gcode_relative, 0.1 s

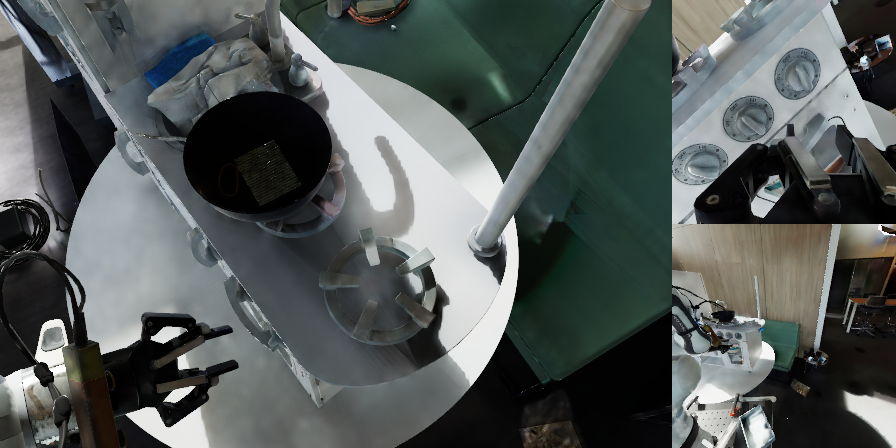R 508 33 158, 84 -41 -36, -55 -62 -56, 44. Camera 487 -178 805, 34 30 -89, 64 -77 -1

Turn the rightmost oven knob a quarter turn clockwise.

G91 G1 X-0.5 Y-2.4 Z4.5 A-3.8 B0.1 C1.8 S44.3
